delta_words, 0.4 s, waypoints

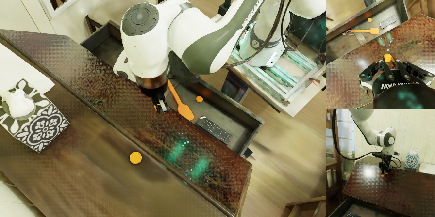R -15 665 336, 8 100 1, 42 -3 -91, 30. Camera 885, 0 90 44, 100 0 0

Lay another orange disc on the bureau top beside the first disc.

R left 75 up 54 near 90 tipaway 1 cw 1 close 30
